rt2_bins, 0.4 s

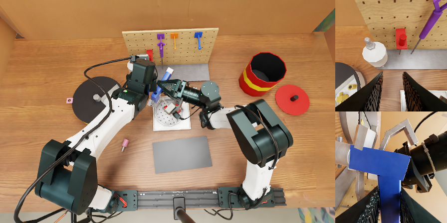R 399 49 162, 38 92 2, -21 6 98, 28. L 449 117 151, 75 3 -66, 1 -100 -3, 34. Camera 68 26 801, 34 0 -94, -3 -100 -1

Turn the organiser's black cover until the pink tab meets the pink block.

0 131 126 149 159 152 106 255 111 166 126 125 163 130 158
